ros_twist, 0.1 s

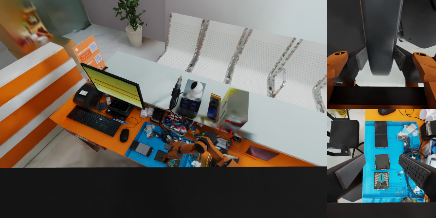R 318 -2 144, 21 46 -86, 91 -42 -1, 70. L -92 366 -135, 1 1 -100, -39 -92 -1, 44. Base. Camera 58 0 990, 56 0 -83, -1 -100 0

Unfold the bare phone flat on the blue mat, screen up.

right_twist: {linear: {x: 0.000, y: 0.000, z: 0.000}, angular: {x: 0.00, y: 0.00, z: 0.00}}
right_gripper: {position: 0.073}
left_twist: {linear: {x: 0.008, y: -0.004, z: -0.002}, angular: {x: 0.00, y: -0.02, z: 0.00}}
left_gripper: {position: 0.033}
cmd_vel: {linear: {x: 0.000, y: 0.000}, angular: {z: 0.00}}
